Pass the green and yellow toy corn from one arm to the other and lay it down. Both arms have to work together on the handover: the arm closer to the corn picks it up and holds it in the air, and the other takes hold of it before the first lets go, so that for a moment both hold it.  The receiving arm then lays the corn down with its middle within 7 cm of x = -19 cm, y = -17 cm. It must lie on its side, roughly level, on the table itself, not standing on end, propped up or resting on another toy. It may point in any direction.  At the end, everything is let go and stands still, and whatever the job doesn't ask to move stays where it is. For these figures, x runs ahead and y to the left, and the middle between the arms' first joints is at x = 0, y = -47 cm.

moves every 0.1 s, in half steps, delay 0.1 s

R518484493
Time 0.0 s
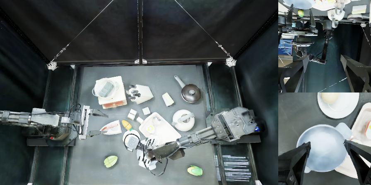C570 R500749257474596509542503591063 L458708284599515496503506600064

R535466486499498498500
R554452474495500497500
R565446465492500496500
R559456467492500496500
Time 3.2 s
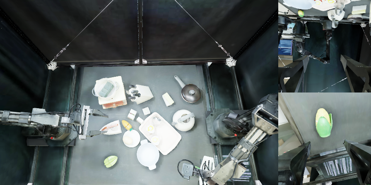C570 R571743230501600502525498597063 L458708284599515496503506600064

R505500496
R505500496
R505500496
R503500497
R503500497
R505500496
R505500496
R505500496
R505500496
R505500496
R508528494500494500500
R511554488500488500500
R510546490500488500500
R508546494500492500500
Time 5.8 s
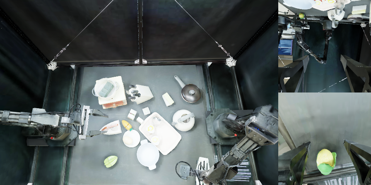C570 R571762228500600501520499598063 L458708284599515496503506600064

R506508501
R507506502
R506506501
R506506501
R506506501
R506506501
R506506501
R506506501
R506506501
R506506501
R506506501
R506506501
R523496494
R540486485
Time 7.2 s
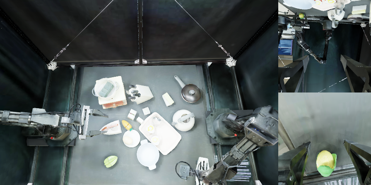C570 R572763228500600501520499598063 L458708284599515496503506600064

R553486483
R551490484500500500500
R542496489
R536498491
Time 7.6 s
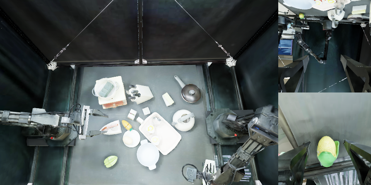C570 R580762226501600502519498598063 L458708284599515496503506600064

R531500493
R525502493
R519502495
R513500497
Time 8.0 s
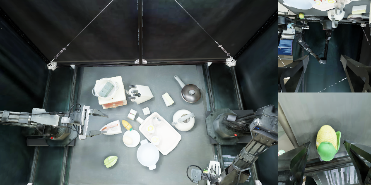C570 R585763225501600503519497598063 L458708284599515496503506600064

R512500498
R513502497
R517502496
R515502496
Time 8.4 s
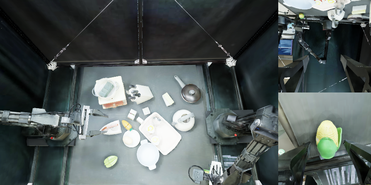C570 R587763224501600502520498598063 L458708284599515496503506600064

R509500498
hold
hold
hold
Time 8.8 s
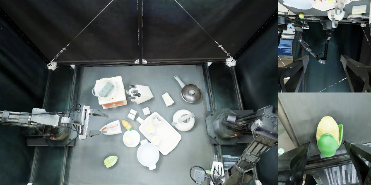C570 R589763224500600502519498598063 L458708284599515496503506600064

R500500500500502500460
R502498499500502500460
R500498497498500501473
R502500499500500500480
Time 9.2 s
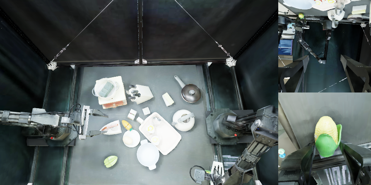C570 R589764224500600502520498598042 L458708284599515496503506600064

R501500502500500500481
R500498500500500500481
R496472501498502501490
R488444505496506501490
R475426510484508508490
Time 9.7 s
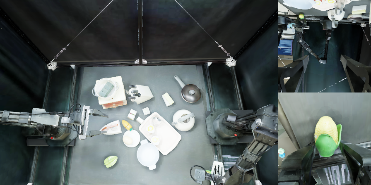C570 R589762225500600502520498598041 L458708284599515496503506600064

R458422511472512513490
R462444513476510512490
R457452520477504513490
R448452525474498519490
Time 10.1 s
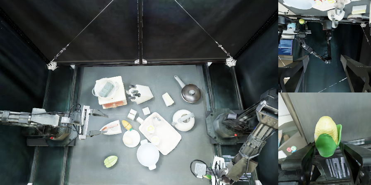C570 R584750226494599489524512596041 L458708284599515496503506600064

R452460524478498518490
R446464526481500521490
R440464528481500524490
R440466528482502522490
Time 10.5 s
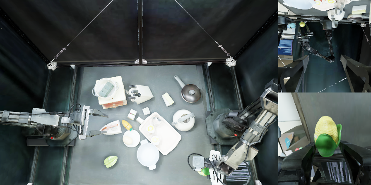C570 R576743230483596476519527594041 L458708284599515496503506600064

R436468532485504525490
R431468533486504527490
R431470533489504527490
R429470533490506529490
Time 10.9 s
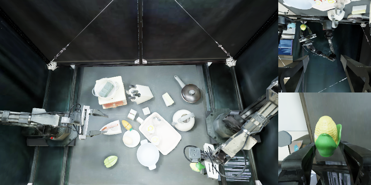C570 R565737236468589467515539591041 L458708284599515496503506600064

R427472534491506530490
R430474534493506529490
R427474537496508529490 L506502495500502500500
R424476537497508531490 L511502488502504499500
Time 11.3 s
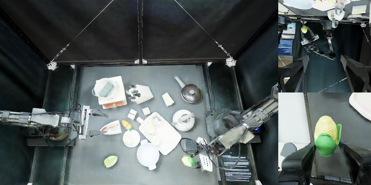C570 R554732241452580464509545589041 L458708284599515496503506600064

R429478533498508530490 L514502486
R425478535501508530490 L519502479500506497500
R422482538503506532490 L524500475499508496500
R430484537506504529490 L523498478501508494500
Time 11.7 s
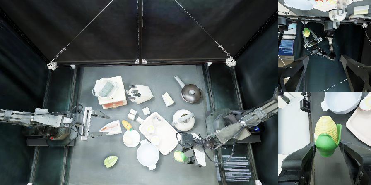C570 R542728247437570465503547588041 L460709282599515494505506600064

R427484537506506529490 L530494473502510493500
R424484537507506531490 L534494469502510493500
R431486533506506529490 L531492469502510493500
R428484536507506531490 L536492468501510492500
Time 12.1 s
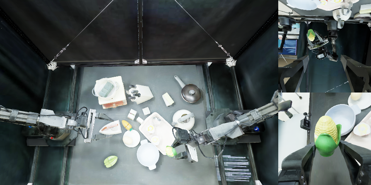C570 R530725252425558469497544590041 L464711279599514490509505599064

R424486537511504532490 L543494465502510490500
R436488532510504528490 L537492470502508490500
R432484530511504530490 L537492467502508490500
R423480532515504534490 L541490469501506489500
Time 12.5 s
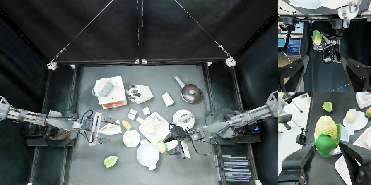C570 R519724257416546473491537592041 L470712274598511486514504599064

R438482528510504528490 L532490473501506492500
R433476526511506532490 L532486479501504489500
R425474528516504536490 L535488479501504489500
R419474530519506542490 L536486478503502487500
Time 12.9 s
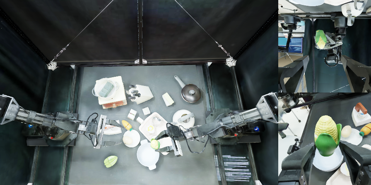C570 R510722261409533476485527595041 L476713271598508484516502599064

R424474531520506540490 L532486482501502489500
R445478522514504530490 L523486487500502490500
R453480518512504527490 L512484493499502493500
R454482517513504525490 L506486492
